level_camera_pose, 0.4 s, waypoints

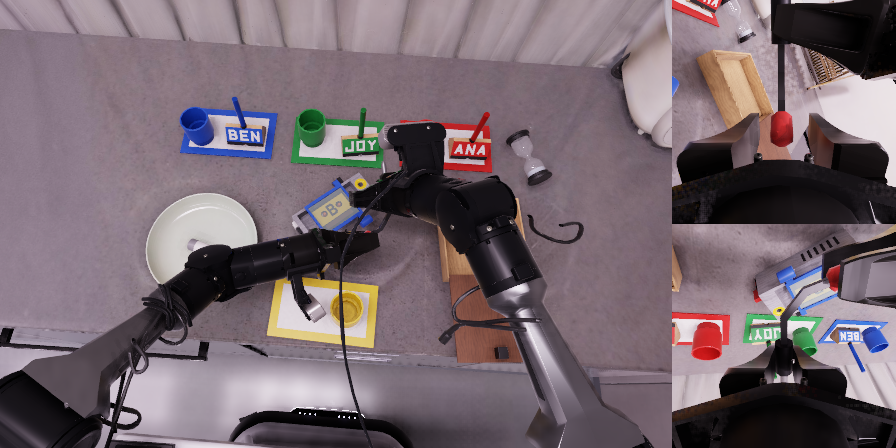R 82 584 281, -28 82 51, -96 -19 -21, 16. L 48 611 205, 95 15 27, 24 -90 -36, 39. Camera 762, 1 94 35, 100 -1 0
R521646320472582551404481479016 L512653301595515527524410464039

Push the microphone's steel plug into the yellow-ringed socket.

R521646320472582551404481479000 L512653302595515528525410465039
